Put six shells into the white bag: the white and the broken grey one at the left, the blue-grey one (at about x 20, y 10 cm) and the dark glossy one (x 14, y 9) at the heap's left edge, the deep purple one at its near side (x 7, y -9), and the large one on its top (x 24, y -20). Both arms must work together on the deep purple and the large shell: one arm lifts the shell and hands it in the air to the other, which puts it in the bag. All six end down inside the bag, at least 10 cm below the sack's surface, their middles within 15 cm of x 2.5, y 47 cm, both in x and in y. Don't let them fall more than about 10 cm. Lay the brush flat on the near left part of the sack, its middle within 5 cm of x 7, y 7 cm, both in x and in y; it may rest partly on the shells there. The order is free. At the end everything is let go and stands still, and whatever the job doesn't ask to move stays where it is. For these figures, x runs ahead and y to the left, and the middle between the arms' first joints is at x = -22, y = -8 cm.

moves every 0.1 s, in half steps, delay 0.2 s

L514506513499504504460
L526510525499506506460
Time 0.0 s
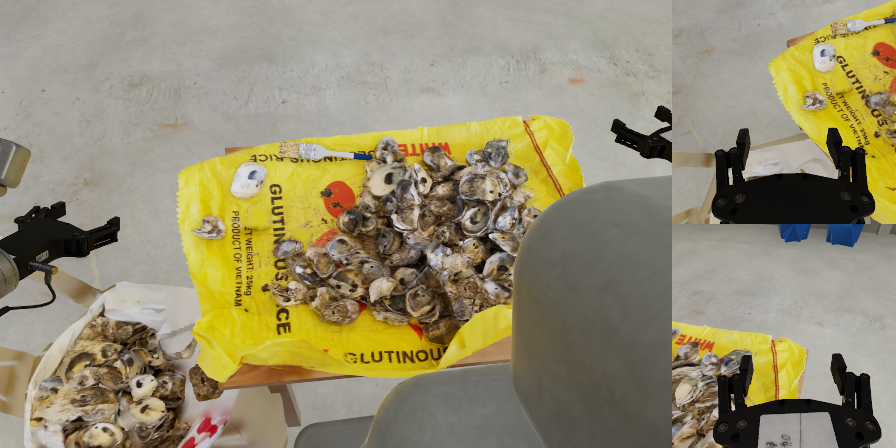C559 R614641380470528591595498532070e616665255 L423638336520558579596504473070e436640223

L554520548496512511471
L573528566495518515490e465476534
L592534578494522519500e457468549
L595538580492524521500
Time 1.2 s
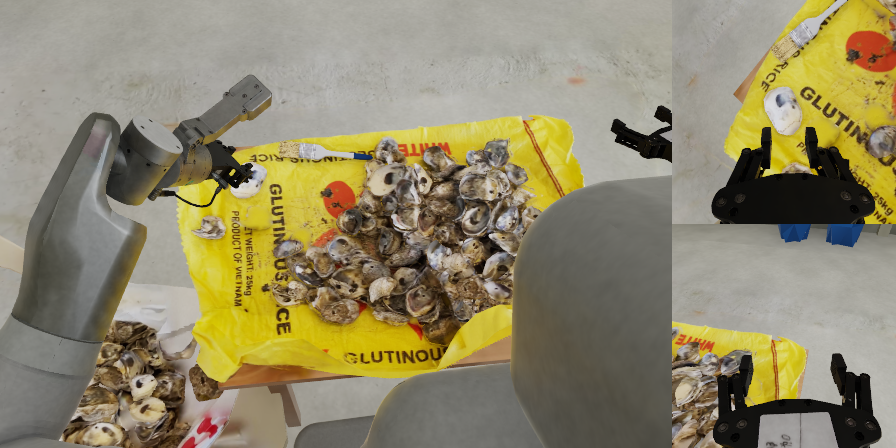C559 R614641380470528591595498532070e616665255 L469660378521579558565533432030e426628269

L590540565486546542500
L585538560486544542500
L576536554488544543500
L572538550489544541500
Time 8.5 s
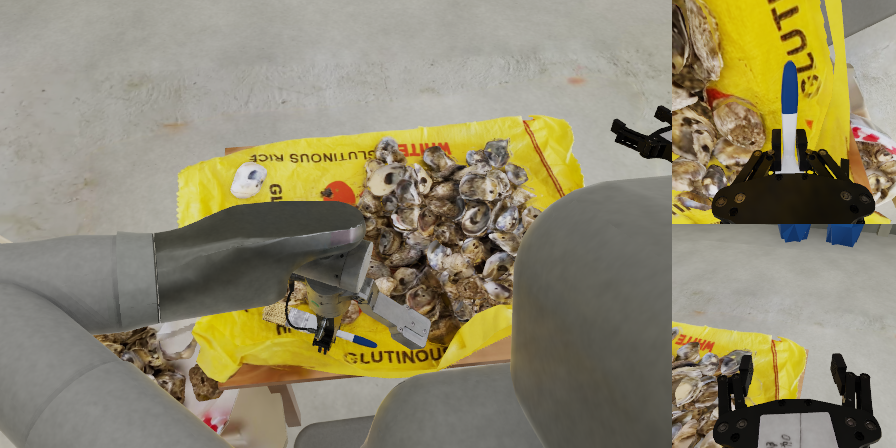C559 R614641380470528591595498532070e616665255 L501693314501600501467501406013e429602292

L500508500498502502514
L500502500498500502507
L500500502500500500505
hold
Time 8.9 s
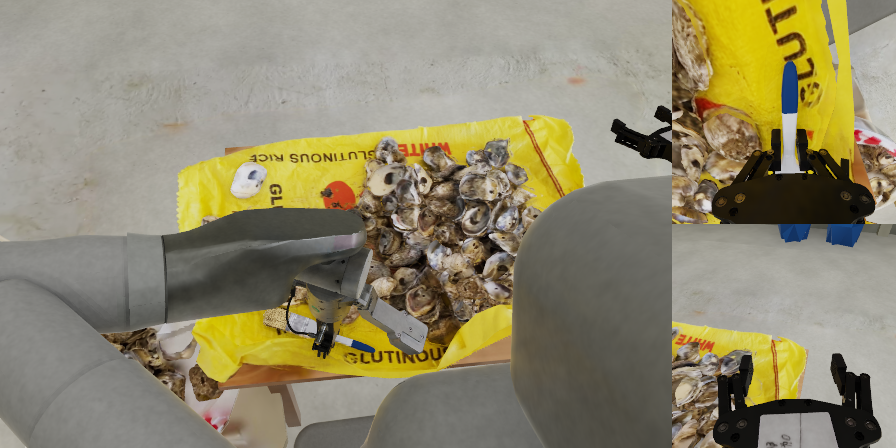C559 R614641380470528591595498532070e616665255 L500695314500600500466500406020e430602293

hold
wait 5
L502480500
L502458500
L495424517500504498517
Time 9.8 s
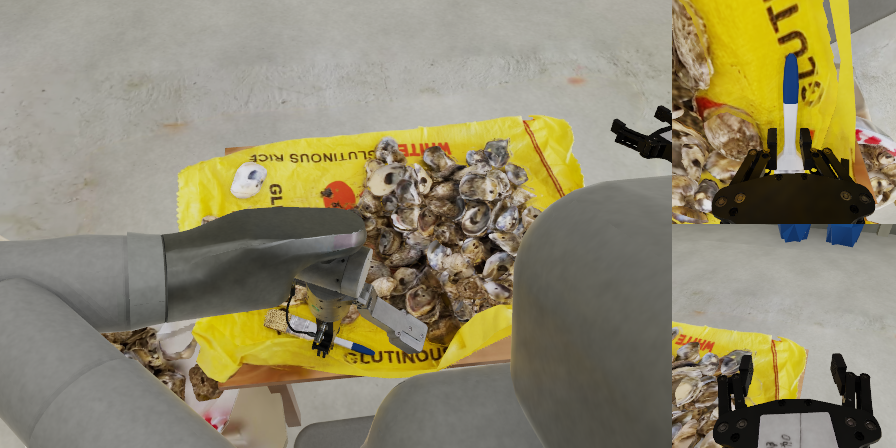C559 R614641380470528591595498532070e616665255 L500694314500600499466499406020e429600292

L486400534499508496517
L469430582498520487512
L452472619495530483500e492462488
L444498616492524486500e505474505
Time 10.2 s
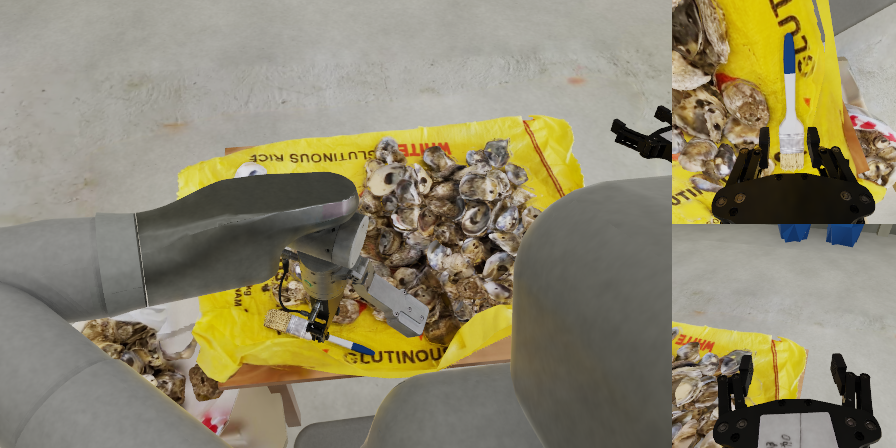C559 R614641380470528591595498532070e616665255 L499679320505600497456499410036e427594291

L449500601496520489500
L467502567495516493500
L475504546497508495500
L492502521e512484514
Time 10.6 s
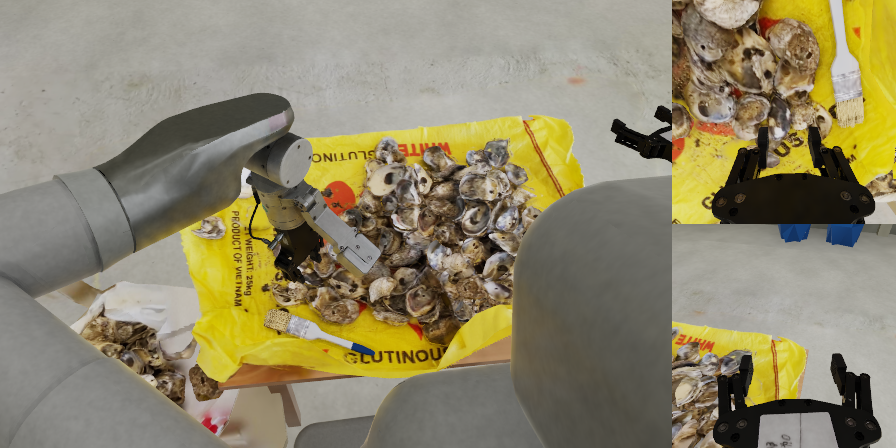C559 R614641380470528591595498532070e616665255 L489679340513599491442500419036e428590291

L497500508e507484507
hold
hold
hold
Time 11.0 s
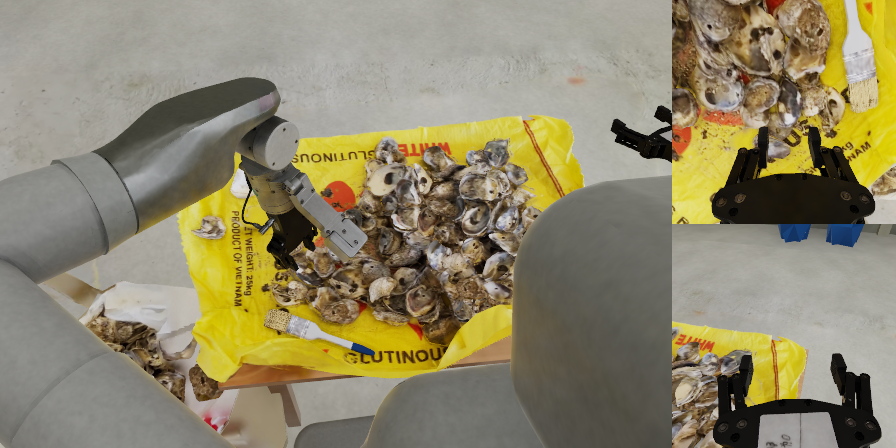C559 R614641380470528591595498532070e616665255 L489679342514599490441501419036e429589292

hold
L498512498
L499526494
L501540492
L504548491e512502514
L503542492e513496517
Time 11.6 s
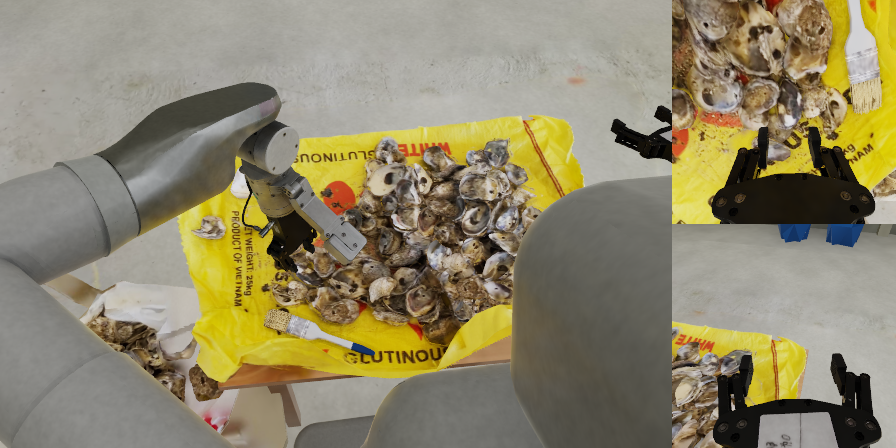C559 R614641380470528591595498532070e616665255 L489683342514599491441501420036e430589293

L501530494
L502518498
L502516498
L500516498
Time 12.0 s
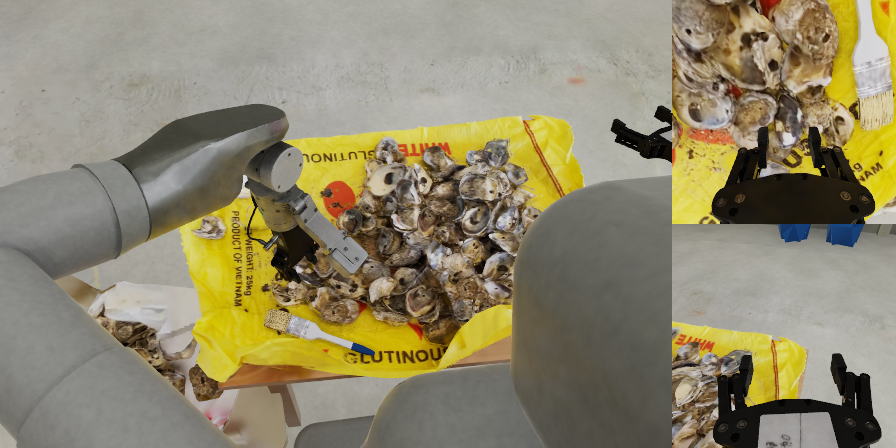C559 R614641380470528591595498532070e616665255 L489690341514599490440501420036e431590295

L500514498
L500510498e509492508
L500504500e507490507
hold
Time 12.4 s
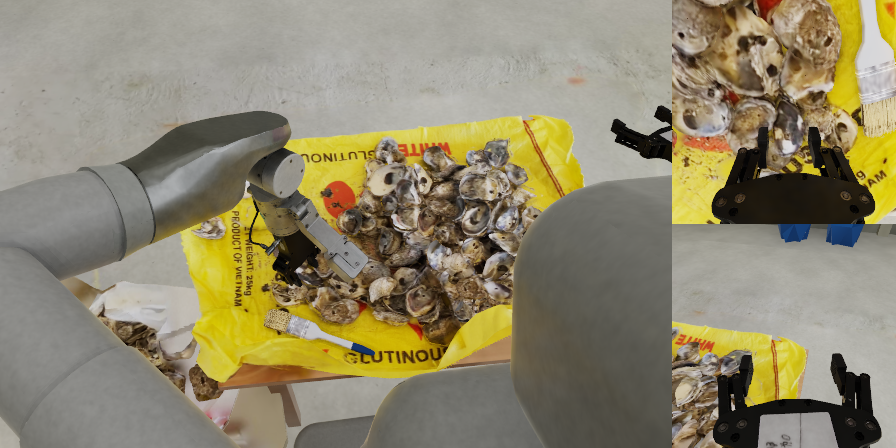C559 R614641380470528591595498532070e616665255 L490692340514598490441501419036e432590296

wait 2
L500504500
L502508500
L502508498
L500508498
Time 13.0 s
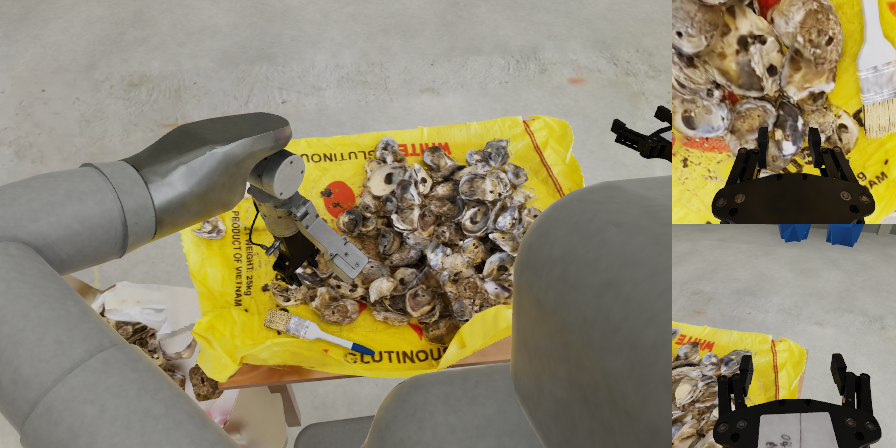C559 R614641380470528591595498532070e616665255 L490693341514599490441501419036e432589296

L500510498
L500508498e507494507
L500500500
L500500500
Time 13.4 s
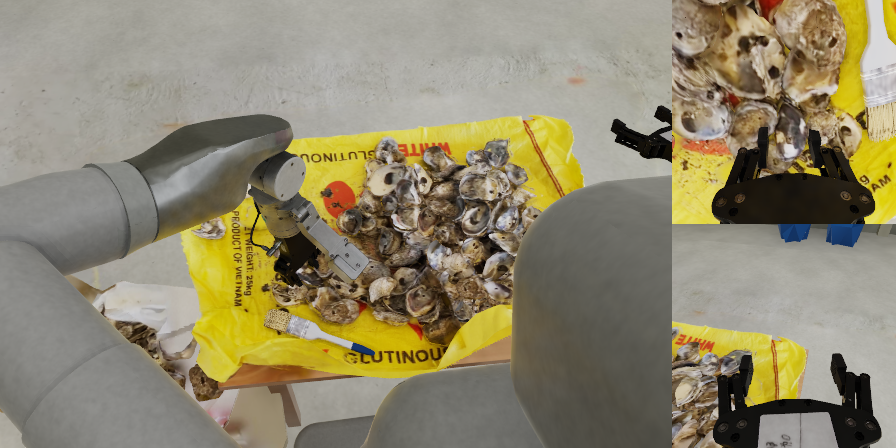C559 R614641380470528591595498532070e616665255 L490693341514599491441501419036e433589297

hold
hold
L500500498500500498463
L500500498500500498463
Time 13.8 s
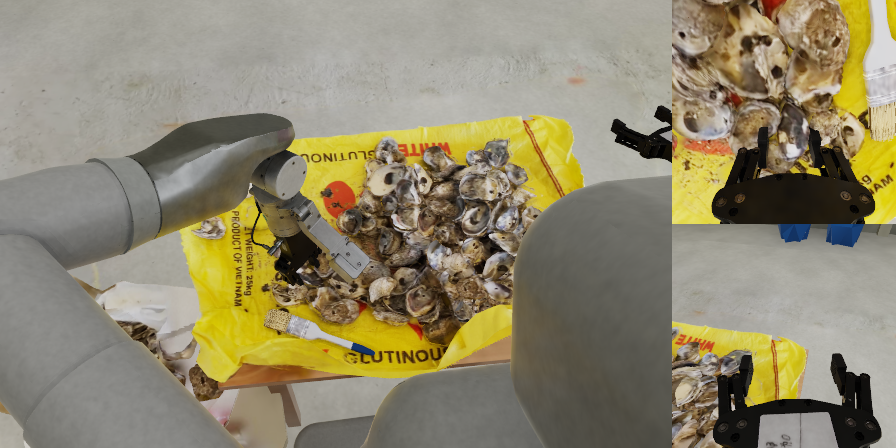C559 R614641380470528591595498532070e616665255 L490693341514599491441501420036e433588297

L500500498500500500473
L502500498500500500473
L500500498500500500473
L500500500
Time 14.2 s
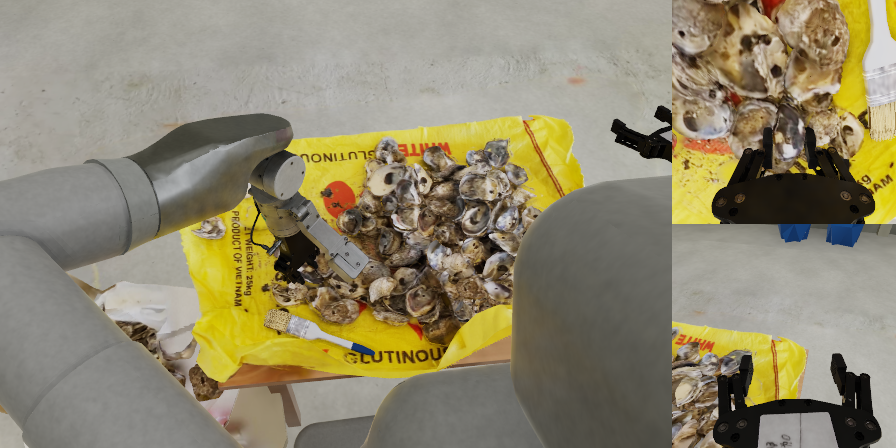C559 R614641380470528591595498532070e616665255 L490693341514599491441501420028e433588296

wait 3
L500482500
L500462500
L473436501504502501490
L445420502506506503490
L404450501509508504490
L378486500511510506490
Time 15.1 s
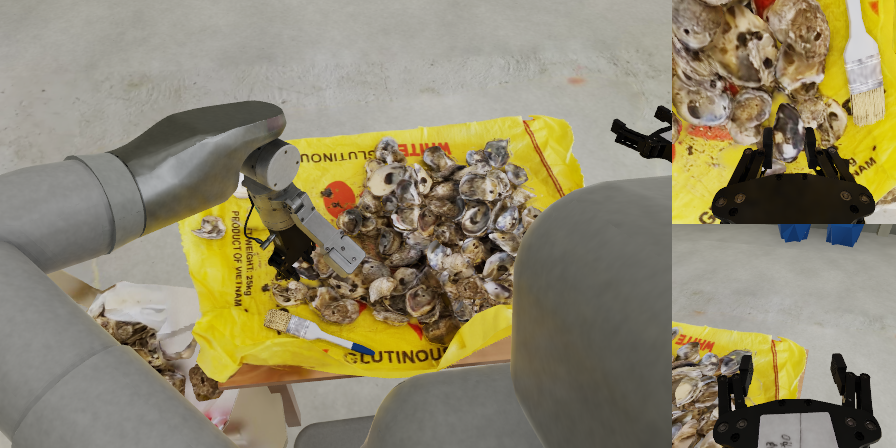C559 R614641380470528591595498532070e616665255 L485683340513599491439501421028e429585291

L362508489507510505490
L363508493507510505490
L361508495509508506490
L363508495509510506490
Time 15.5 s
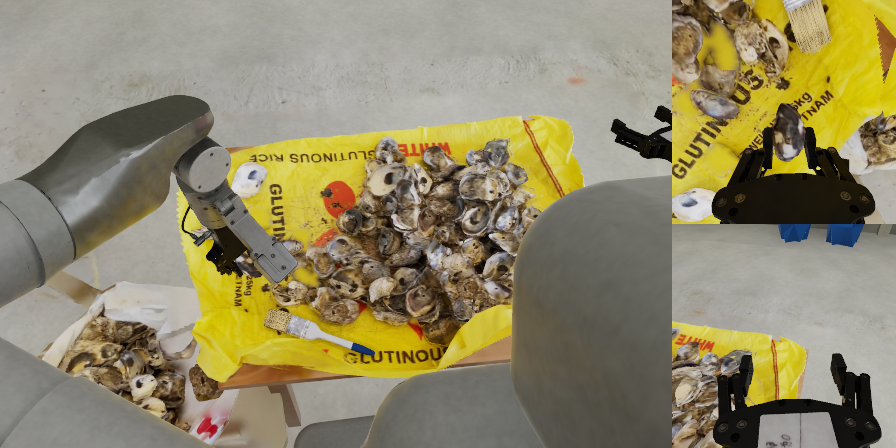C559 R614641380470528591595498532070e616665255 L459682339509600496431503428028e421584277

L368520488509510506490
L369534484507508505490e481534446
L383560471503508505490e487538459
L397580465503506505490
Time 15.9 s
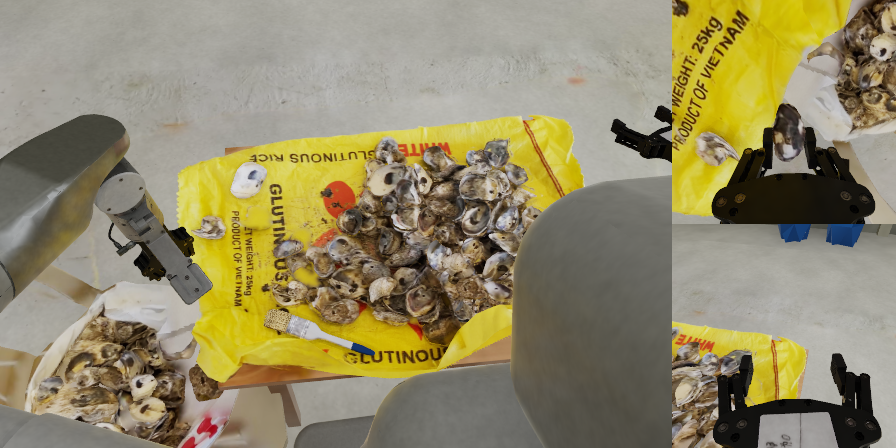C559 R614641380470528591595498532070e616665255 L432686338504600502424504435028e416588266

L423600454499506504490
L439612446495506503490
L451622442493506503490
L457624443493506503490
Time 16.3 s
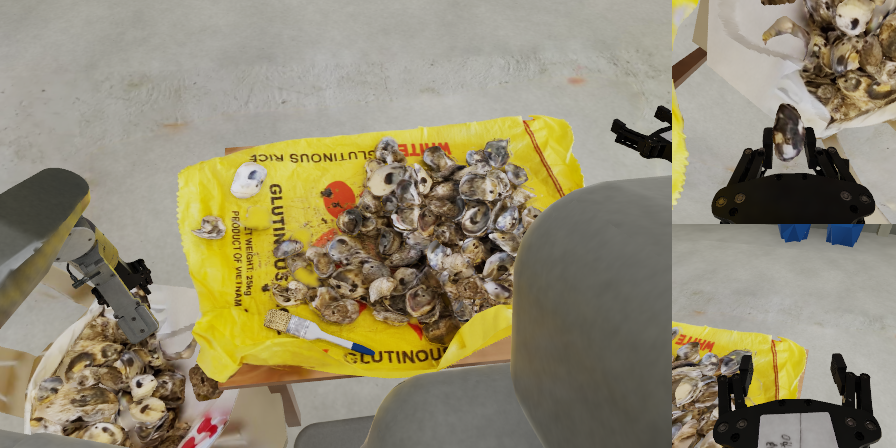C559 R614641380470528591595498532070e616665255 L416704331502600504421504439028e415594263

L468614454493504503490e509548528
L474604463493502503490e513554529
L487590479
L492582486
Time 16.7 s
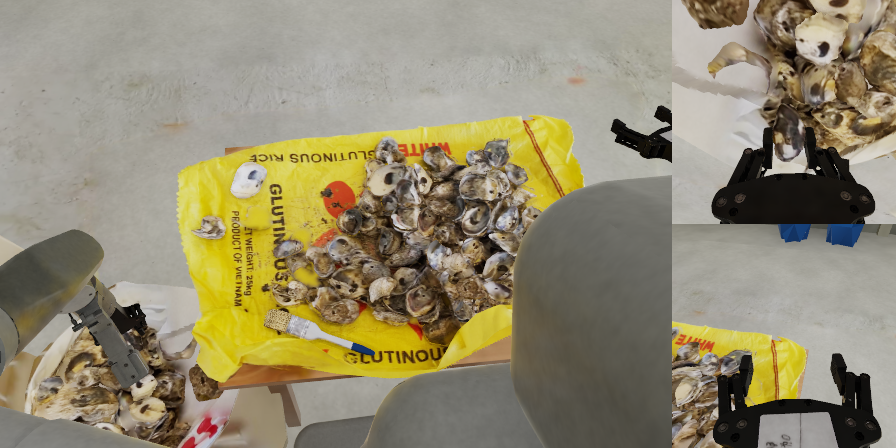C559 R614641380470528591595498532070e616665255 L409727323500600501419501442028e417602269

L497560493
L497546493
L498524498500502500516
L498508500500502500516
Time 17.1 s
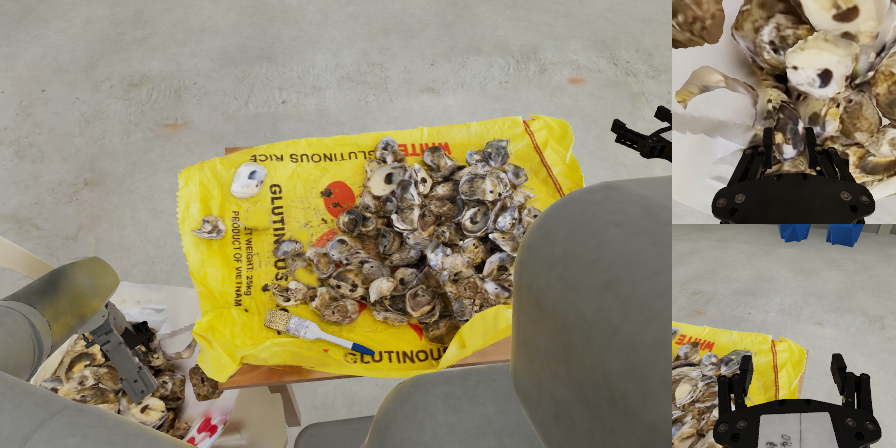C559 R614641380470528591595498532070e616665255 L408739321500600501419500442028e420609274

L498500502500500502514
hold
hold
hold
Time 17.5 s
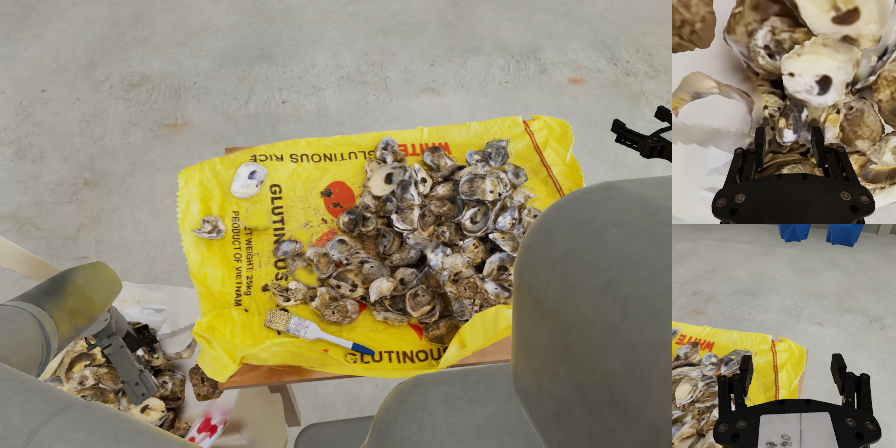C559 R614641380470528591595498532070e616665255 L408740321499600500419500442042e421610275

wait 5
L500482498
L500464498
L499424504500496498500
L503396509502492498500
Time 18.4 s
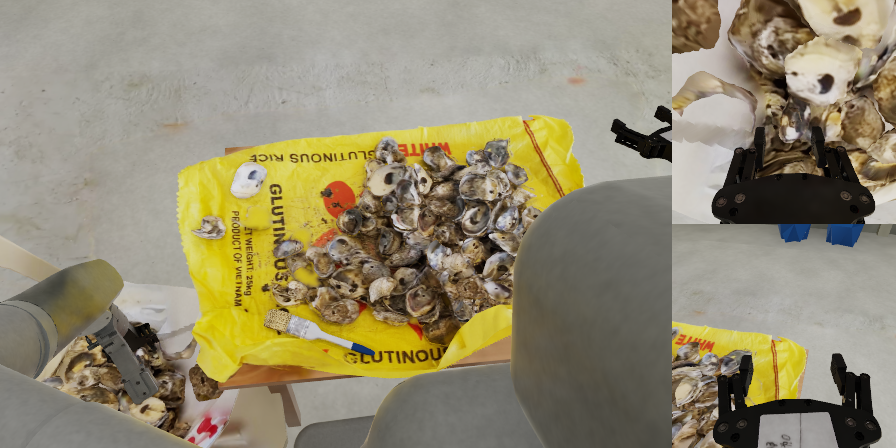C559 R614641380470528591595498532070e616665255 L408737321499600500418500442042e419607272

L515378531506478499507
L527374540506466499507
L537372553508458499505
L539376556508454499500
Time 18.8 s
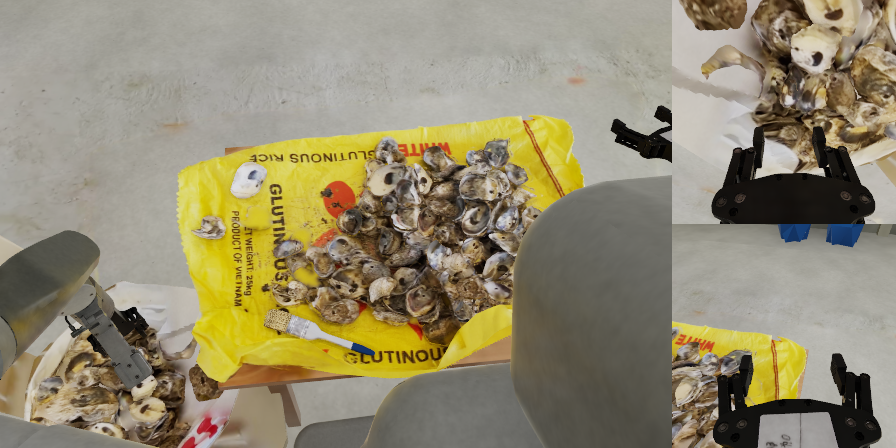C559 R614641380470528591595498532070e616665255 L411715323499600500428499430047e415599264

L552384560506452499500e497494483
L560390560504450501500e500498502
L585412556502450498500
L602432553500452500500
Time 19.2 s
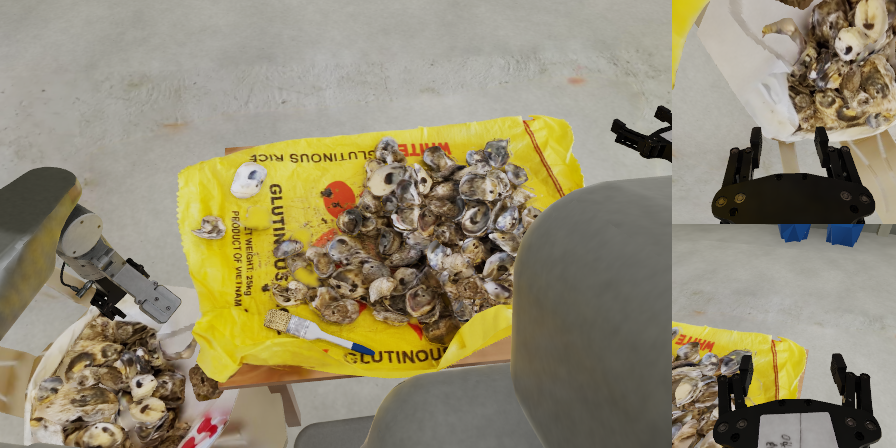C559 R614641380470528591595498532070e616665255 L420692334498600502459501409048e415596261

L619458550498460500500
L628476546496464499500
L629492540494466499500
L631498538494468499500
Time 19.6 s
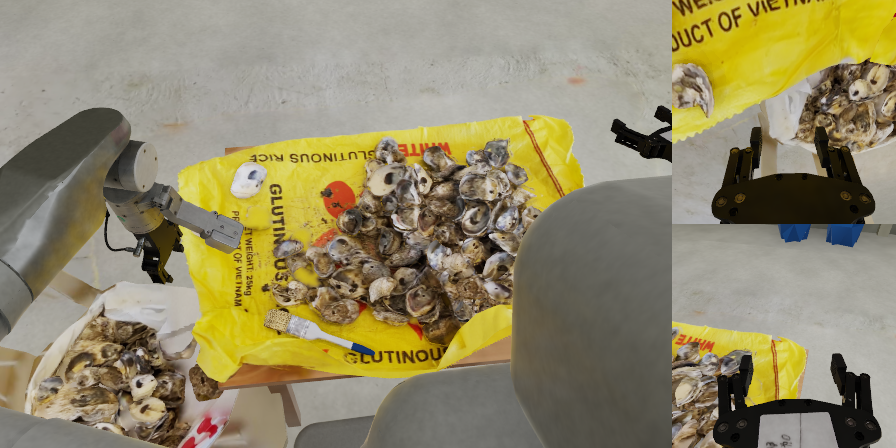C559 R614641380470528591595498532070e616665255 L442683343498600499492499400048e418595272

L628504535494468499500
L624504535494468499500
L606504531494472499500e557498579
L591502527496478499500e555494567
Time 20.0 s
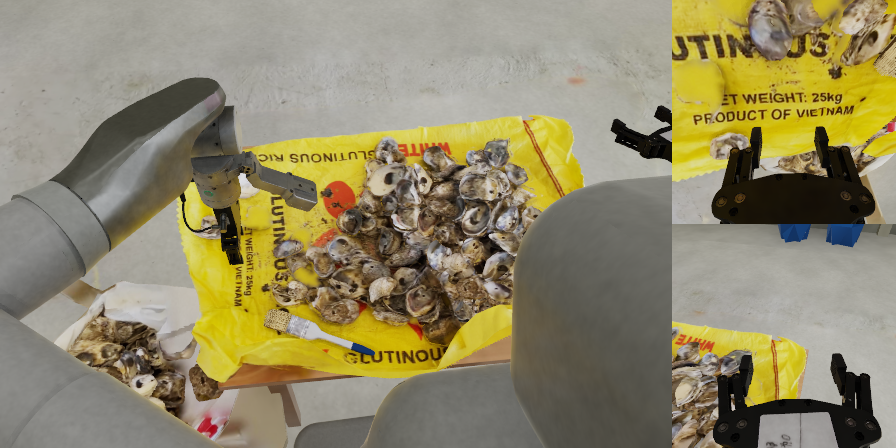C559 R614641380470528591595498532070e616665255 L468683350499600494517494402048e427596289

L555500522497484504500
L540500515498490502500
L519500509500494500500
L507502505
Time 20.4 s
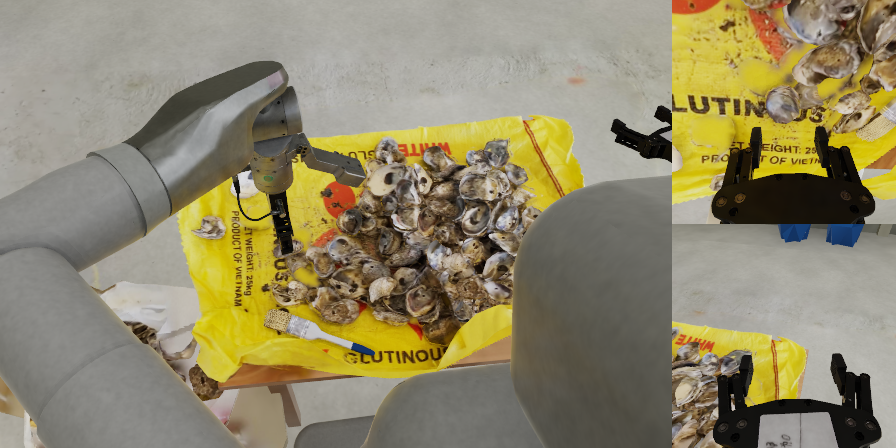C559 R614641380470528591595498532070e616665255 L482683354500600491529492405048e435596299

Le502492502
Le502492502
L495498503
L497500504
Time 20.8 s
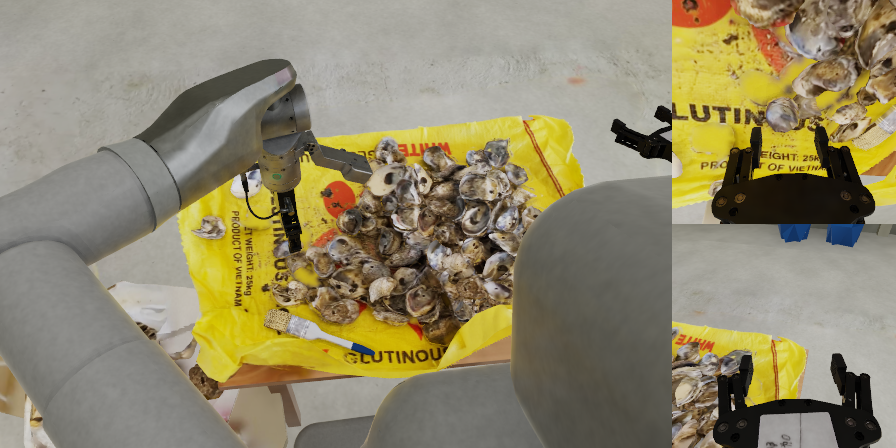C559 R614641380470528591595498532070e616665255 L483683354501600491530491405048e436596300

hold
hold
hold
hold
hold
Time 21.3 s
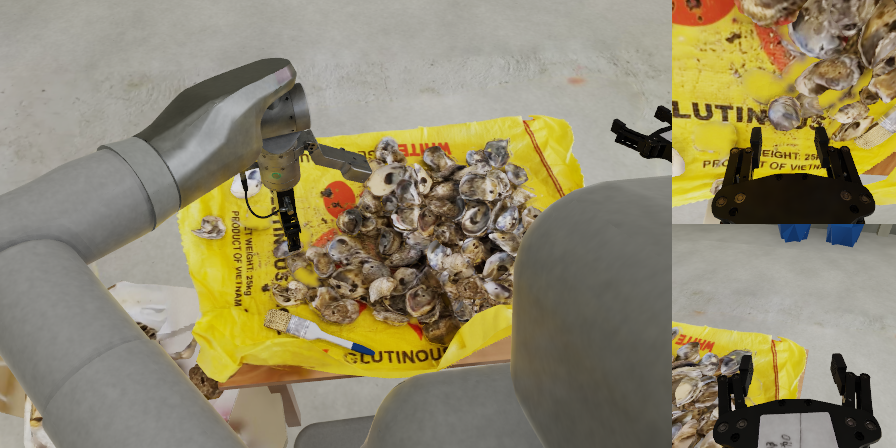C559 R614641380470528591595498532070e616665255 L483683354500600492530492405048e436596301

hold
L496512501
L494526501
L495542495
L497548493e505510505
L501540494e507502507
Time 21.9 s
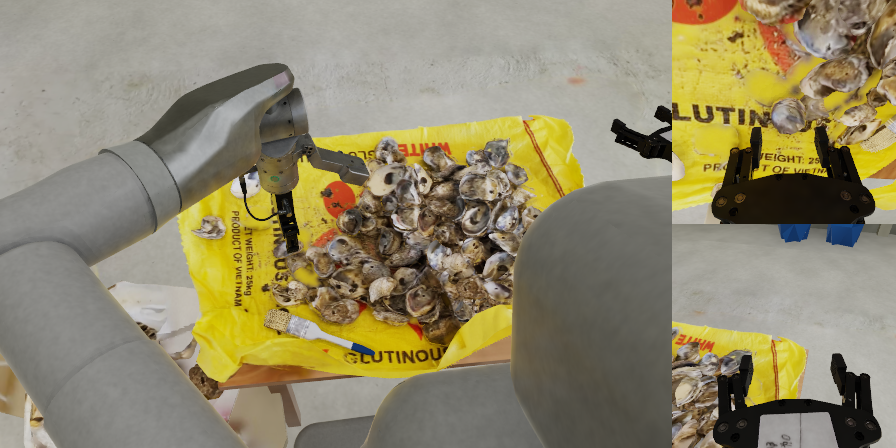C559 R614641380470528591595498532070e616665255 L482687355500600492530493405048e436597301

L499530496
L500520498
L501518496
L503514496
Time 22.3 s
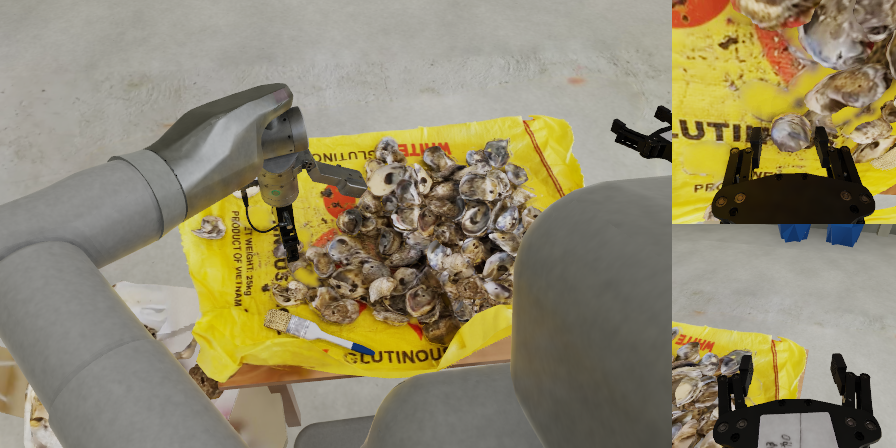C559 R614641380470528591595498532070e616665255 L482694354500600492530492405048e437599301

L503514496
L502508498e503494505
L502504498e503490505
hold
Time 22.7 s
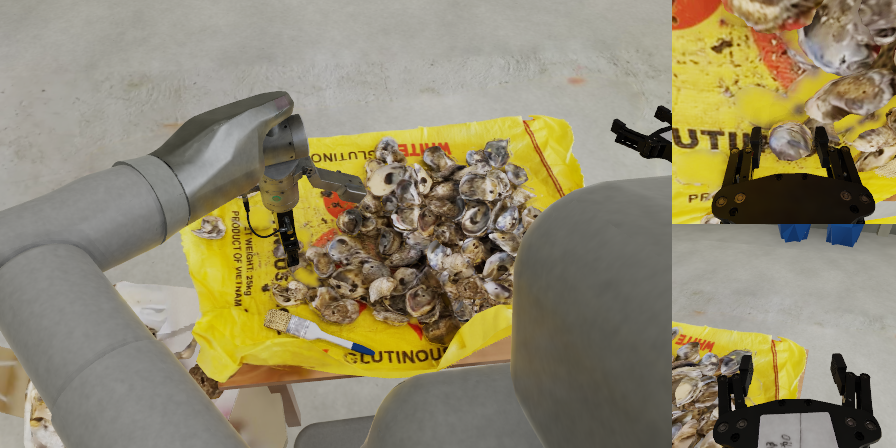C559 R614641380470528591595498532070e616665255 L482696353501600491530491405048e437600302

hold
hold
L502500500500500500460
L502500500500500500460
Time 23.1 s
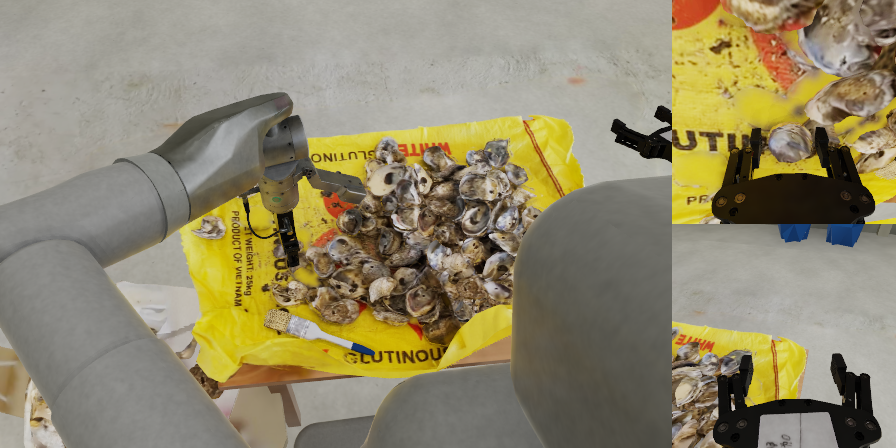C559 R614641380470528591595498532070e616665255 L482696354500600492530492405048e438599302

L500500500500500500462
L500500500500500500465
L500500500500500500465
L500500500500500500465
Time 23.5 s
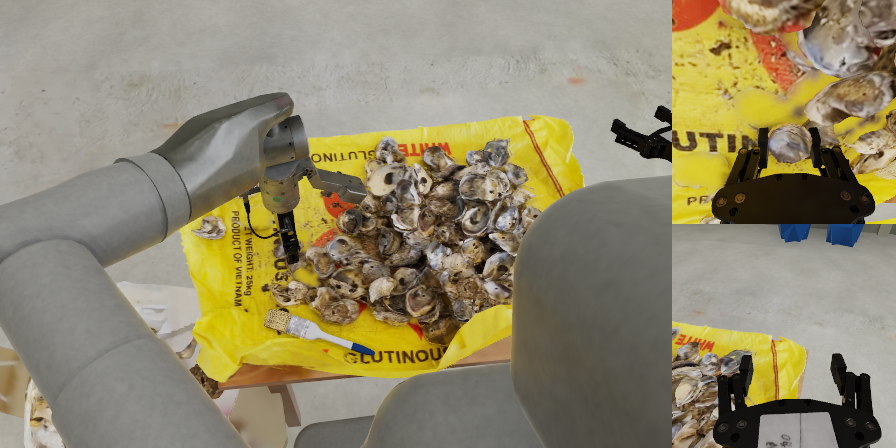C559 R614641380470528591595498532070e616665255 L482696354500600492530492405035e438598302

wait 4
L500480500
L500462500
L476436496502510500490
L450422487502522500490
L408446479506538499490
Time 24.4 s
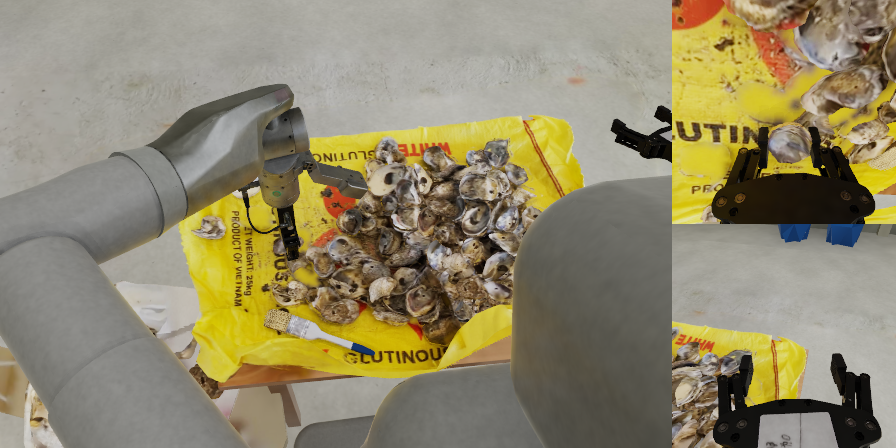C559 R614641380470528591595498532070e616665255 L481690353500600491527492404035e435595299

L379480472508550499490
L365502459506552501490
L369502460506552501490e447484411
L369506460506550501490e455492411
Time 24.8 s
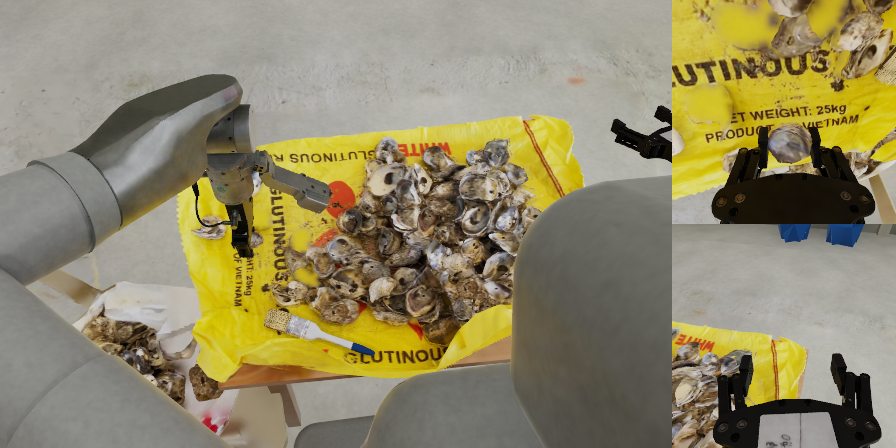C559 R614641380470528591595498532070e616665255 L460683348498600497492497400035e426588286

L369508462506550501490
L376524455504548499490
L378538454504546499490
L390560444502540500490
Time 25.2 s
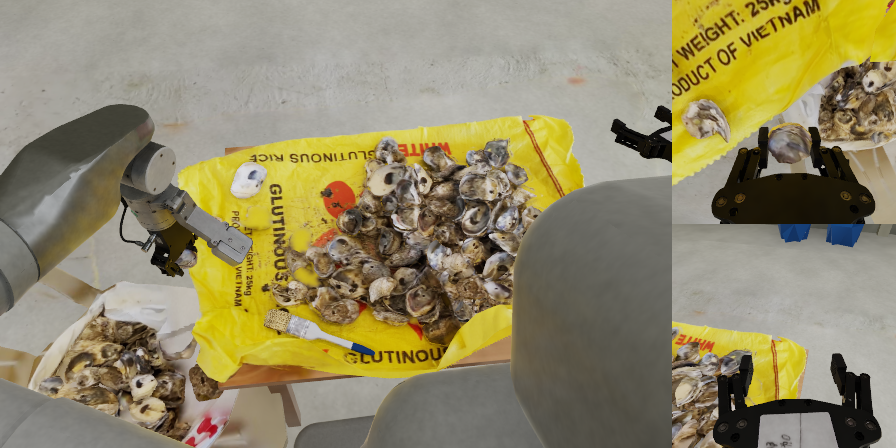C559 R614641380470528591595498532070e616665255 L435686341498600502454501411035e418588270

L401574439500536500490
L419592432496530499490e493536470
L429602432494524501490e496538487
L441610432494522499490
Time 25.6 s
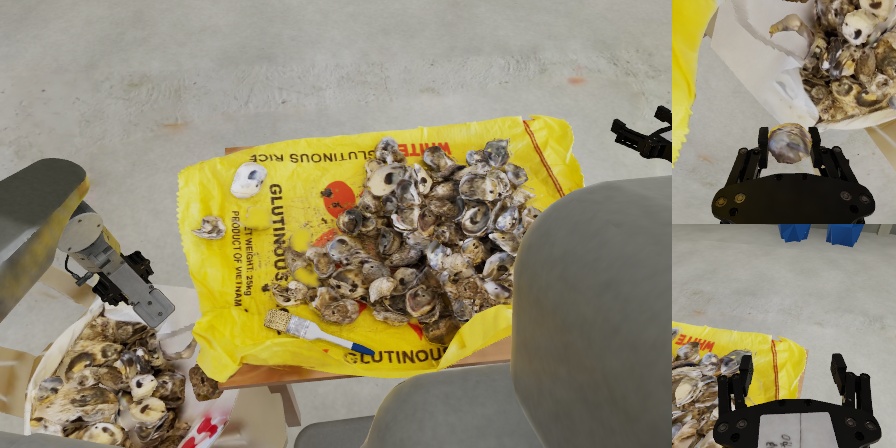C559 R614641380470528591595498532070e616665255 L415699331499600505430503428035e415592262

L443612433492522499490
L456604441492516501490
L466596453493510503490
L481586472496506501490
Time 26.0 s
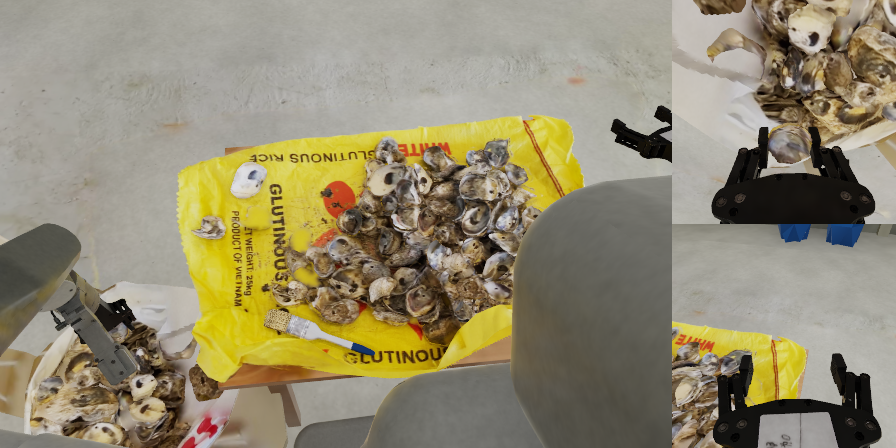C559 R614641380470528591595498532070e616665255 L404720320501600502421502439035e416599264

L487580479496504501490e515552531
L492562488e513546521
L497546491
L497524495500500502516
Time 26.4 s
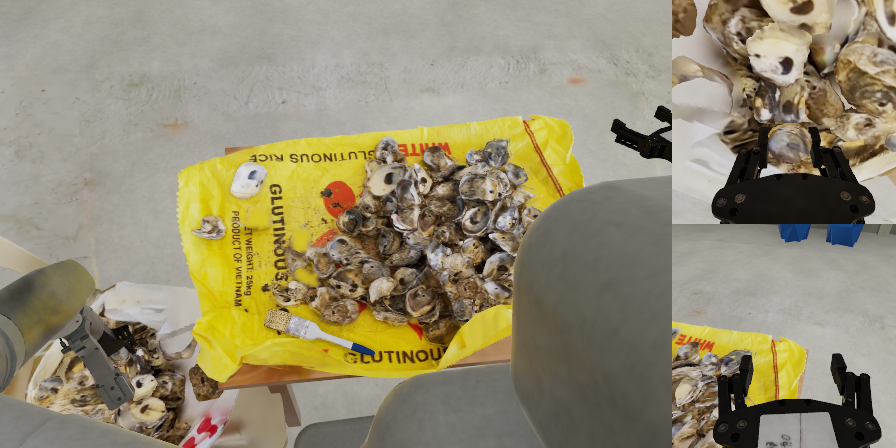C559 R614641380470528591595498532070e616665255 L402735317500600501419501442035e418606270

L498508498500500500516
L498500500500500500514
hold
hold
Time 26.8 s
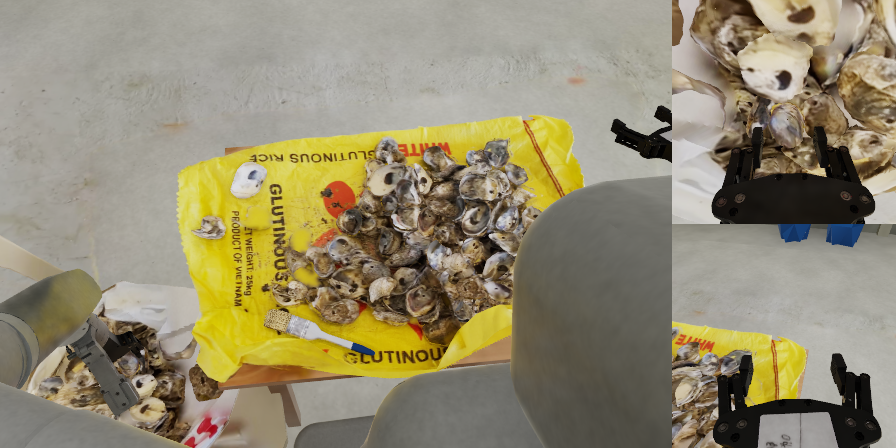C559 R614641380470528591595498532070e616665255 L402738317500600501419500442049e419609272

hold
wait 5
L500482498
L500462498
L504422509502496498500
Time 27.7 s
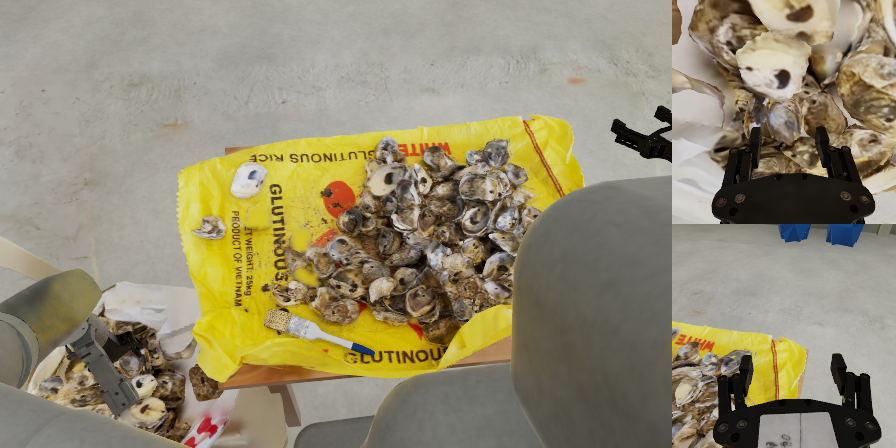C559 R614641380470528591595498532070e616665255 L402737316499600500418499442049e418607270

L511392516502494498500
L528378538509486497508
L543376553513478498508
L555380565513472496506
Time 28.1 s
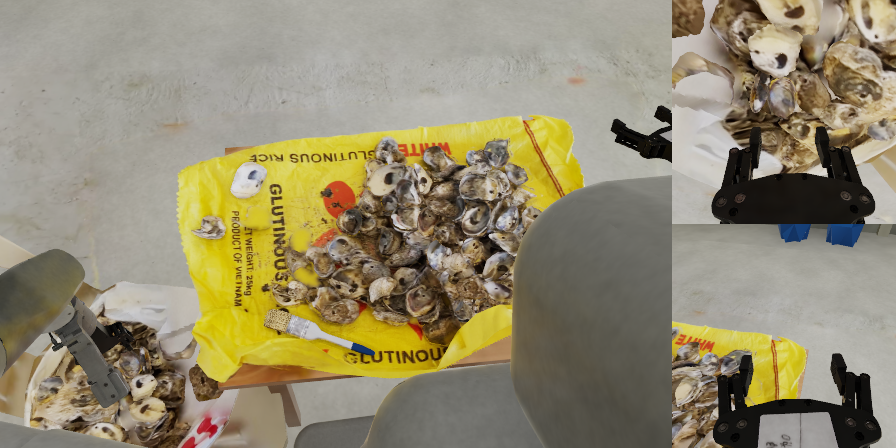C559 R614641380470528591595498532070e616665255 L403719318499600500422499438052e415600262

L560384570513470496500
L566394575513470498500
L569402578511468498500e501500508
L580418586507464497500e505504540
